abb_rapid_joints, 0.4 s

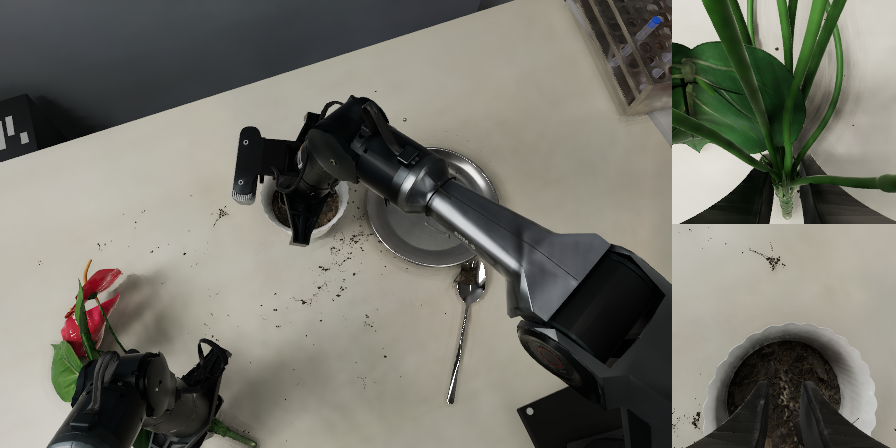R joints 32 125 -107 9 56 -43, 465 -54 119, 30 22 -93, 87 -45 18, 18. L joints -18 104 -55 -12 52 -61, 238 147 30, -16 -9 -98, 69 -73 -5, 15. Camera 155 4 749, 36 -14 -92, -37 -93 0
T_ROB_R: MoveAbsJ [32.1,125.3,-107.0,8.6,56.2,-42.7], vmax, fine, tool0;
T_ROB_R: g_MoveTo 17.9;
T_ROB_L: MoveAbsJ [-17.8,104.4,-54.7,-12.5,52.0,-60.6], vmax, fine, tool0;
T_ROB_L: g_MoveTo 14.7;

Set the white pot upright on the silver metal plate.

T_ROB_R: MoveAbsJ [23.8,124.7,-109.5,23.6,59.9,-45.8], vmax, fine, tool0;
T_ROB_R: g_MoveTo 22.8;
T_ROB_L: MoveAbsJ [-21.4,100.7,-61.6,-6.1,54.9,-60.7], vmax, fine, tool0;
T_ROB_L: g_MoveTo 0.0;
